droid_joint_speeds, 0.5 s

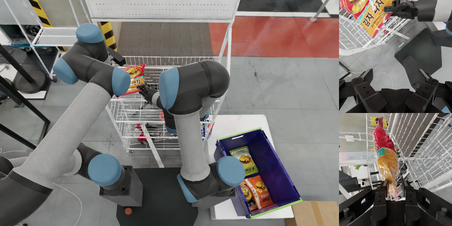R joints -161 -54 134 -232 -66 79, 458 154 110, 63 64 -43, -32 -30 -90, 27. L joints -204 -118 117 -88 -91 17, 321 251 303, -2 0 -100, -66 -75 1, 85. Camera -198 6 1024, 49 -1 -87, 1 -100 2

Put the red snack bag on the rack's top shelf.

[0.01, 0.05, -0.03, -0.05, 0.00, 0.01, 0.69, 0.00, 0.00, 0.00, 0.00, 0.00, 0.00, 0.00]
